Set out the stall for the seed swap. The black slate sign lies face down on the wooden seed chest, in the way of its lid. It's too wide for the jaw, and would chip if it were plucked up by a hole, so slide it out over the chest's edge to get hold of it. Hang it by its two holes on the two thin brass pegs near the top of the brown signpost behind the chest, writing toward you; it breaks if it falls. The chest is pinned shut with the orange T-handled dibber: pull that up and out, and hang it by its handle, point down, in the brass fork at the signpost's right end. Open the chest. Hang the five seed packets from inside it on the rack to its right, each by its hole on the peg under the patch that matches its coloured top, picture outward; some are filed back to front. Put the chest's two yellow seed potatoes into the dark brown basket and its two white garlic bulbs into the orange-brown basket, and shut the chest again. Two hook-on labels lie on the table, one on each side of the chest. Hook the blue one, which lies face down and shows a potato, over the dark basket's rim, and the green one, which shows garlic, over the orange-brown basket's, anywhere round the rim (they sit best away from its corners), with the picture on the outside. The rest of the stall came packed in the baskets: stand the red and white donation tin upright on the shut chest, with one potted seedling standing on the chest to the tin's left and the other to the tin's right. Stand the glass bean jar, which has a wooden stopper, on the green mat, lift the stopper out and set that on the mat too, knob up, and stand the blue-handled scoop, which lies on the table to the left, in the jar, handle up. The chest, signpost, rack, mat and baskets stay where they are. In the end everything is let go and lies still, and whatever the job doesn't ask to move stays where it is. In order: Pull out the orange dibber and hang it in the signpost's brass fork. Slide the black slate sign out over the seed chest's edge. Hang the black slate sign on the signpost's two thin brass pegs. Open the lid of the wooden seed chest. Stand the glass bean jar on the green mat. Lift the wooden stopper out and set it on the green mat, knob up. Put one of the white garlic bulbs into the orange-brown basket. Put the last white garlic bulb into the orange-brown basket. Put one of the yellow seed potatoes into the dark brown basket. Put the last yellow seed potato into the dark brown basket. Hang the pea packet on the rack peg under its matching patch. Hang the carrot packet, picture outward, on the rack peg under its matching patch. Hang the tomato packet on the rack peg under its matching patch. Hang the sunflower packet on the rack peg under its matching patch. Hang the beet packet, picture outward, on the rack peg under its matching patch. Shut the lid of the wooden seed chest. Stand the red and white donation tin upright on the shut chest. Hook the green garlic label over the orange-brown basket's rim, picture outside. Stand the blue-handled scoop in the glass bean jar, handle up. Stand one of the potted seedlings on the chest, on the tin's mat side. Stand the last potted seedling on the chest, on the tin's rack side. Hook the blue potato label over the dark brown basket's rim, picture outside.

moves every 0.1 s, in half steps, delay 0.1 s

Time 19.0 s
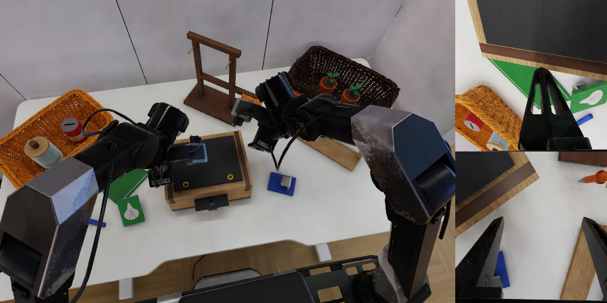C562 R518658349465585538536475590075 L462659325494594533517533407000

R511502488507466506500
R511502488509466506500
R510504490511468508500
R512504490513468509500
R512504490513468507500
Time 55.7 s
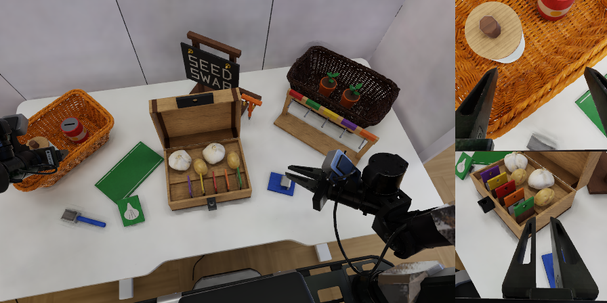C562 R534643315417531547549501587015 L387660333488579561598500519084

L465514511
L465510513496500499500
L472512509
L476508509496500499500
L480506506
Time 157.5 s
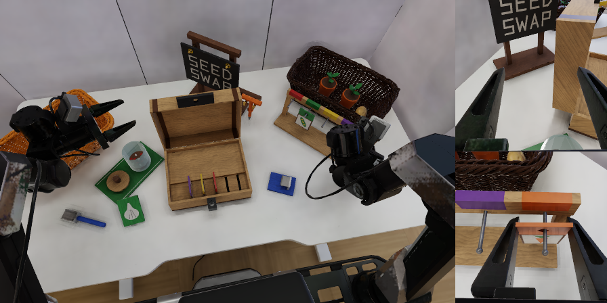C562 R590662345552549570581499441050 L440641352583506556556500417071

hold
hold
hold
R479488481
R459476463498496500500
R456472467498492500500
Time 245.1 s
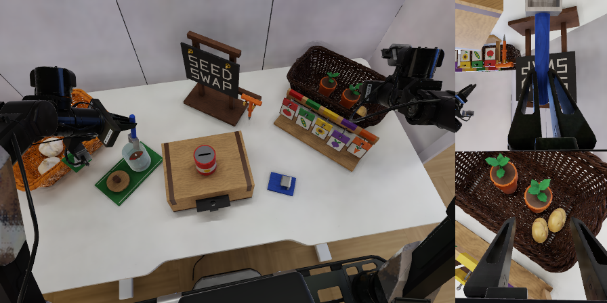C562 R594643374505567574600500493053 L444643346556570544438500579012

L496494499
L498494500
hold
hold
hold
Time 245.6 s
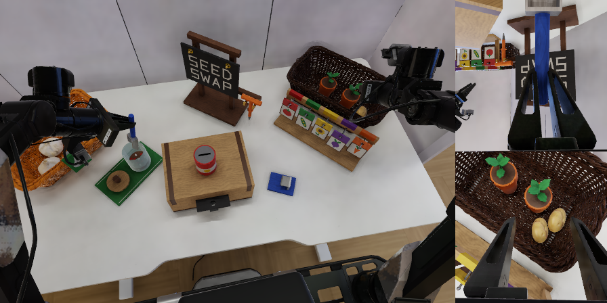C562 R594643374505567574600500493053 L444643346556570545438499578012

hold
L495526497
L491548494
L489558492
L495538493
L497530495
L496528497
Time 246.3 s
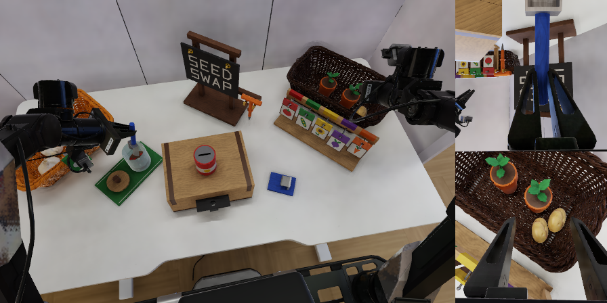C562 R594643374505567574600500493053 L442651345555570546437499578012

L495530495
L495526495
L497524495
L498520498
L498518498
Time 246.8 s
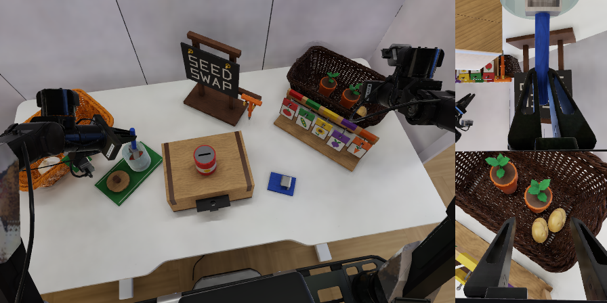C562 R594643374505567574600500493053 L441656345555570546437499578012

L498518498
L498518498
L498512498
L500506500
hold
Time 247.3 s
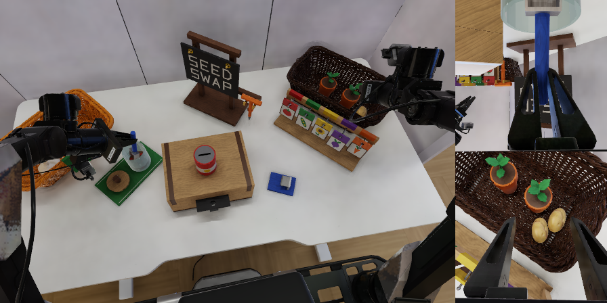C562 R594643374505567574600500493053 L440659344555570546437499578012

hold
L502504498
L502504498
hold
R504516509498484500513 L500502500500500498530
R507530518496468499513 L500502500500500498530
R518542522494464499507 L500502500500500500522
R518544524494464499500
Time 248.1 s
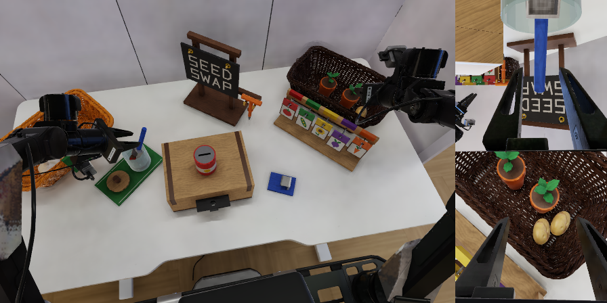C562 R593646376493568573599499510065 L441659344556569546437499578038

R516538522494470499500 L483482484502502502500
R512536519494472499500 L466462467503504507500
R511528515494478499500 L460454465503502507500
R513530517494474501500 L471460470509510516500
R510536520494466499500 L480474469511518525500
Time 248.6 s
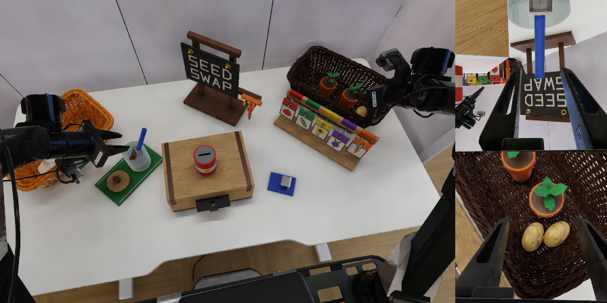C562 R595655380475571566593498537065 L435654339554571545441494580040

R516542524494466499500 L484482468510520529500
R514544523492464500500 L484484470512520531500
R516542524492464498500 L488482471512522531500
R517542526494464499500 L490486469510522531500
R511526518496480501500 L490488469510520529500
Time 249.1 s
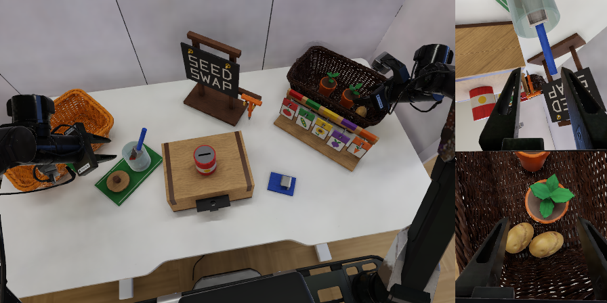C562 R597664385457575550575499567065 L430651332541580543462472588040

R506512509 L494488468512522529500
L494486468512522531500
R500492502 L494486468512522531500
R500494502 L494486468512522531500
R500494502 L494488468512522529500
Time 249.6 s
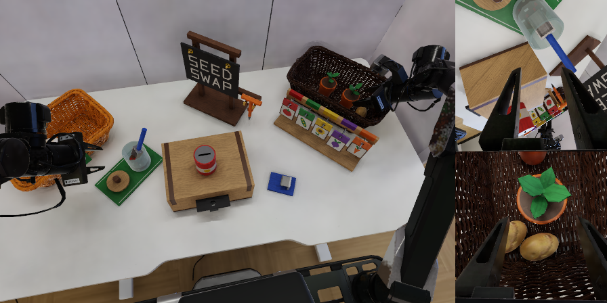C562 R598668386454576545571501570065 L427649324526586545489457589040

R500496500 L494486470512524529500
L494486470512522531500
L494486470512522531500
L496486469512524529500
L494488470512522529500
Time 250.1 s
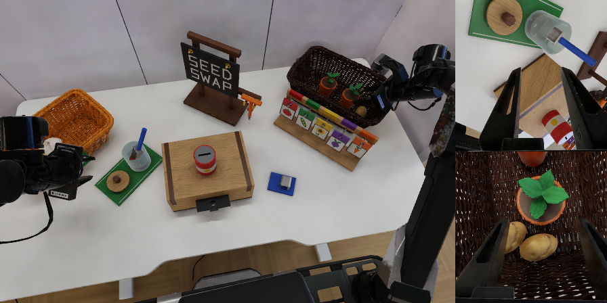C562 R598667386454576546571501570065 L424646317512586549520449584040

L492488470512522529500
L492488470512522531500
L492488470512522531500
L494488468512524529500
L494488468514522529500
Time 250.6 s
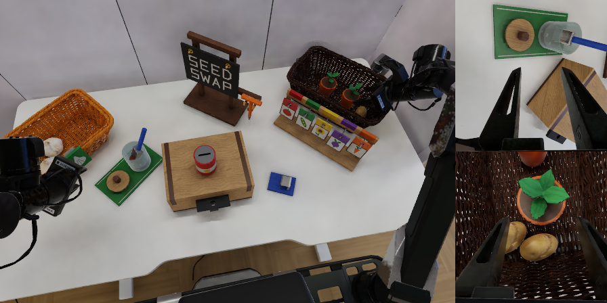C562 R598667386454576546571501570065 L420644310499582557550451572040

L492488470514522529500
L494488470512524529500
L492488470512522531500
L490488469512520531500
L492488468512522529500
